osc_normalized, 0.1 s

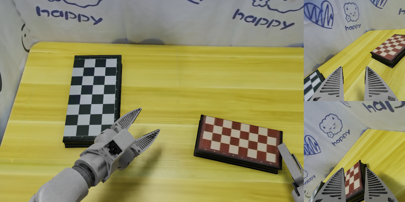R 341 -379 75, 95 14 -29, -14 -64 -75, 60. L 403 11 118, 74 -51 -44, -66 -68 -33, 66. Camera 35 -16 861, 51 2 -86, 3 -100 0

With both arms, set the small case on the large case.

[-0.002, 0.007, 0.003, -0.003, -0.003, 0.007, 0.00, 0.021, -0.061, 0.003, -0.100, 0.053, 0.005, -0.10]
